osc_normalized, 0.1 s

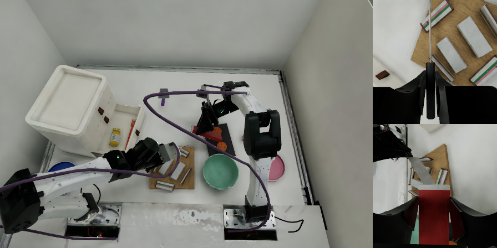R 335 -97 132, -26 87 -41, 75 -8 -66, 50. L 211 66 108, 47 -46 -76, -86 -42 -28, 14. Camera -89 -42 963, 47 0 -88, 3 -100 2

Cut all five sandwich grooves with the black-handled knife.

[0.000, 0.000, 0.000, 0.000, 0.000, 0.000, 0.22, 0.064, 0.018, 0.019, 0.023, -0.051, -0.083, 1.00]
